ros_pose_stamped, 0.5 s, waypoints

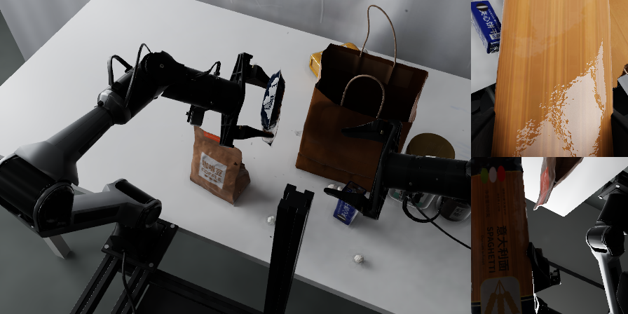R 164 -39 271, 5 93 -36, -92 -9 -37, 100. L 210 114 279, 45 -73 -52, 85 17 50, 78. Camera -323 -75 933, 52 25 -82, 43 -90 -1
right_pose: {position: {x: 0.1642, y: -0.0390, z: 0.2711}, orientation: {x: -0.678, y: 0.471, z: 0.296, w: 0.481}}
right_gripper: {position: 0.0995}
left_pose: {position: {x: 0.2105, y: 0.1138, z: 0.2788}, orientation: {x: 0.638, y: 0.595, z: -0.095, w: 0.481}}
left_gripper: {position: 0.0778}

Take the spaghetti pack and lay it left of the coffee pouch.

right_pose: {position: {x: 0.1622, y: -0.0396, z: 0.2700}, orientation: {x: -0.681, y: 0.469, z: 0.298, w: 0.477}}
right_gripper: {position: 0.0998}
left_pose: {position: {x: 0.2711, y: 0.1940, z: 0.2603}, orientation: {x: 0.735, y: 0.543, z: 0.057, w: 0.403}}
left_gripper: {position: 0.0373}
